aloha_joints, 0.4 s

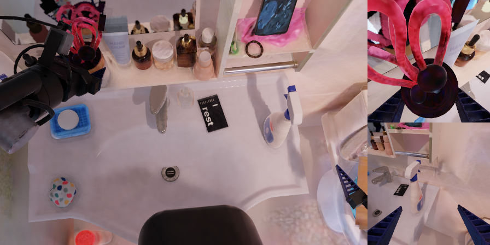R joints 76 -51 -52 -124 11 -43 -10, 239 -423 248, 89 36 -28, 38 -92 2, 103. L joints 49 130 64 -112 99 31 67, 509 175 304, 66 -40 -64, -52 -86 0, 75. Camera 131 -9 1024, 28 -3 -96, -10 -100 0
[0.847, 2.273, 1.120, -1.955, 1.727, 0.534, 1.176, 0.73, 1.330, -0.886, -0.912, -2.166, 0.198, -0.742, -0.181, 1.00]

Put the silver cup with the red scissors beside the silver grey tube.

[0.847, 2.274, 1.117, -1.956, 1.724, 0.536, 1.174, 0.87, 1.330, -0.886, -0.912, -2.166, 0.198, -0.742, -0.181, 1.00]
